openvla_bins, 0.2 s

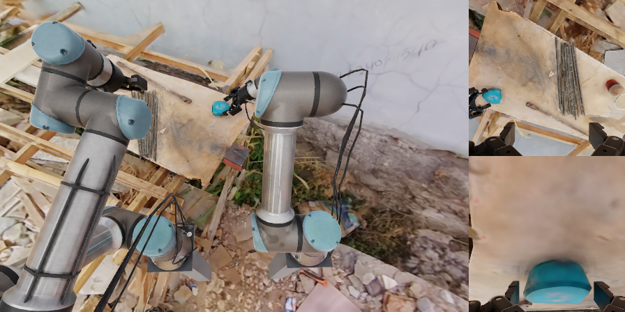R -50 -242 1231, -75 32 58, -2 86 -51, 87. L -322 -196 751, -2 2 100, -100 3 -2, 88. Camera 965, -2 -51 -86

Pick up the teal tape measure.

127 128 129 128 128 128 255 128 128 128 128 128 128 255
